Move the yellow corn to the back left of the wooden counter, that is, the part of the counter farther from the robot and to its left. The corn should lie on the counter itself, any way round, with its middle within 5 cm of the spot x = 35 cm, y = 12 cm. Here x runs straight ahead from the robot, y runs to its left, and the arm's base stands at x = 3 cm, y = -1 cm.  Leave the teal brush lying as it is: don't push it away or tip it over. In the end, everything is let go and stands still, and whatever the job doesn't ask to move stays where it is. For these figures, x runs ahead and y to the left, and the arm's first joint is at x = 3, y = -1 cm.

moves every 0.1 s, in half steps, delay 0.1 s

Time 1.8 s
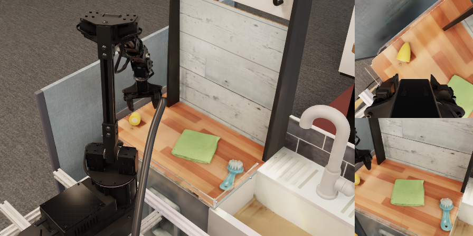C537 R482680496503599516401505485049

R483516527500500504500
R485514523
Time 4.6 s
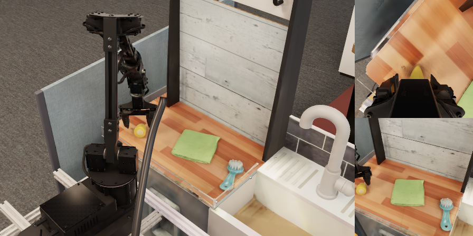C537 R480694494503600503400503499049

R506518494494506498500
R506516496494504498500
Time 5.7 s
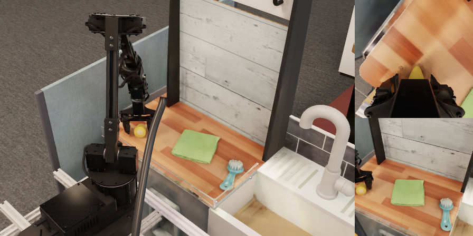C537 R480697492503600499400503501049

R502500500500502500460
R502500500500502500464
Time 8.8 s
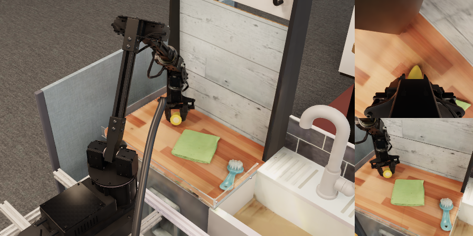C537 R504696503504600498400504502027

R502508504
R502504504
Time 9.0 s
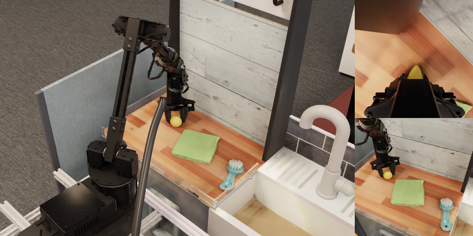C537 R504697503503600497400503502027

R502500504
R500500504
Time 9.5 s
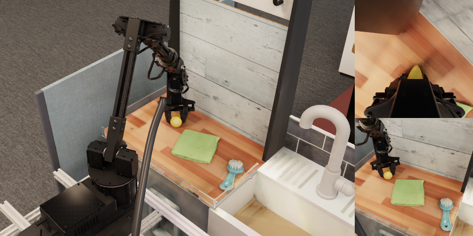C537 R504697503504600498400504501027

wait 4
R500500500500500500523
R500500500500500500523
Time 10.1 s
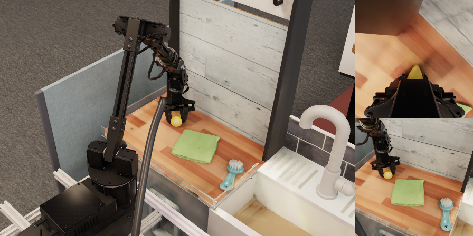C537 R505697503504600498400504501028

R500500500500500500520
hold
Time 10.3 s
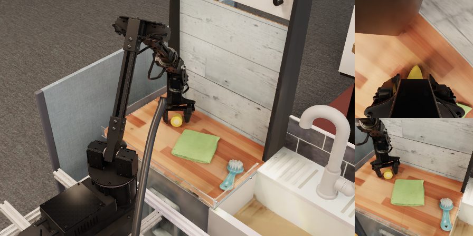C537 R505697503504600498400504501048

hold
hold
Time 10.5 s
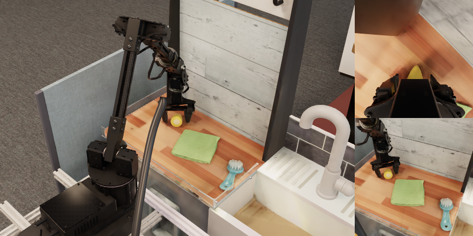C537 R505697503504600498400504501049

hold
R500466500
R500430498
R493404482
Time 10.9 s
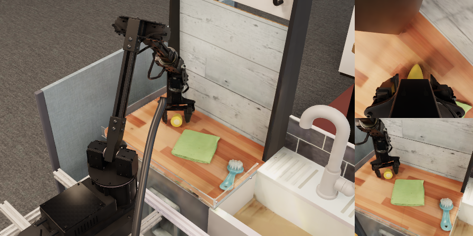C537 R504695503503600497400503501049

R488392469
R491432474
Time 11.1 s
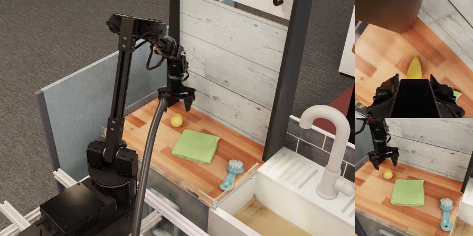C537 R504681501504600500400504502049

R495478486
R497502490
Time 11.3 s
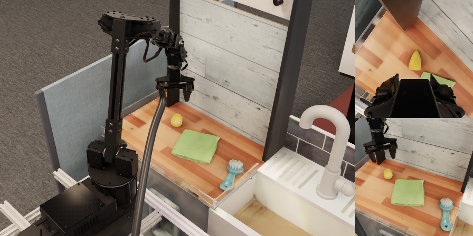C537 R504678501505600501400505502049

R496502492
R498500492
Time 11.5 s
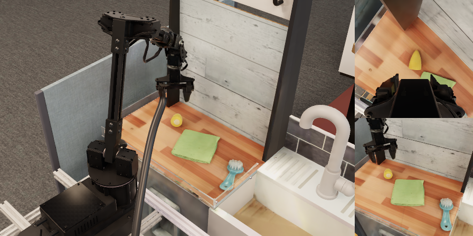C537 R504678501505600501400505502049

R497502490
R498502494
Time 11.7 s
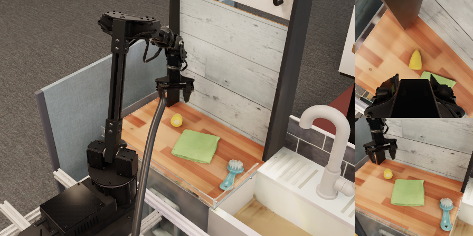C537 R503678500504600501400504502049

hold
hold
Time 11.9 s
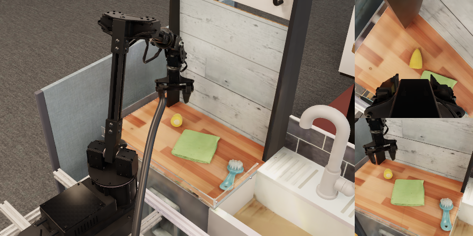C537 R503678500504600500400504502049

hold
hold
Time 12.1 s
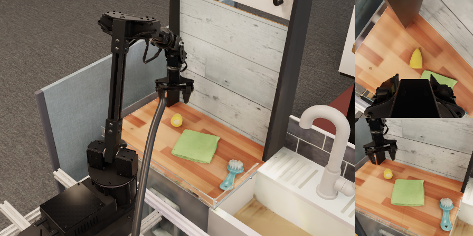C537 R503678500504600500400504502049

hold
hold
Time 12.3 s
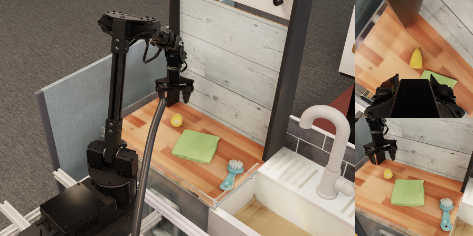C537 R503678500504600500400504502049

hold
hold
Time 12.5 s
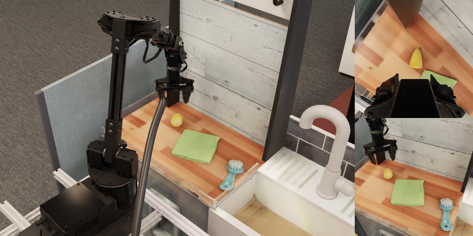C537 R503678500504600500400504502049

hold
hold
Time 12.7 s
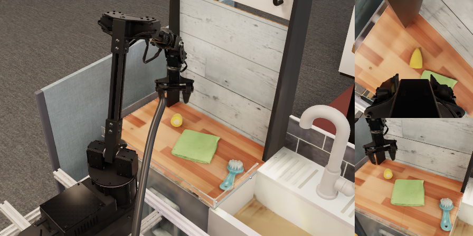C537 R503678500504600500400504502049

hold
hold
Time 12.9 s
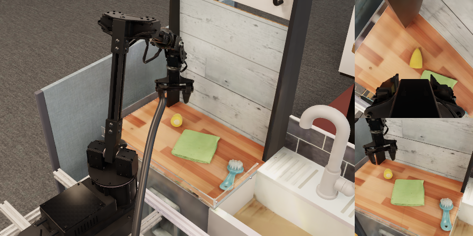C537 R503678500504600500400504502049

done
